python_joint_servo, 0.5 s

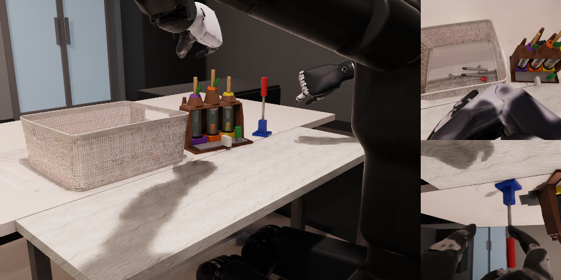R joints -46 -81 69 -25 -75 5 1, 419 -280 123, 74 -20 -65, 26 97 0, 37, tips 7 91 171, 8 148 180, -12 101 122, -23 102 122, -37 101 124. L joints -109 67 -111 -21 61 2 22, 450 129 284, 69 -11 -71, -17 -99 -1, 32, tips 29 107 163, 31 163 168, 30 111 106, 50 114 101, 65 118 97. Camera -250 746 357, 69 -67 -28, -70 -72 0
right.servo_j([-0.797, -1.416, 1.212, -0.432, -1.309, 0.094, 0.016])
right.gripper.move(0.037)
right.move_thumb(0.007, 0.091, 0.171)
right.move_index(0.008, 0.148, 0.180)
right.move_middle(-0.012, 0.101, 0.122)
right.move_ring(-0.023, 0.102, 0.122)
right.move_little(-0.037, 0.101, 0.124)
left.servo_j([-1.906, 1.161, -1.944, -0.369, 1.063, 0.030, 0.382])
left.gripper.move(0.032)
left.move_thumb(0.029, 0.107, 0.163)
left.move_index(0.031, 0.163, 0.168)
left.move_middle(0.030, 0.111, 0.106)
left.move_ring(0.050, 0.114, 0.101)
left.move_little(0.065, 0.118, 0.097)

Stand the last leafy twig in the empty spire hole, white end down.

finish()
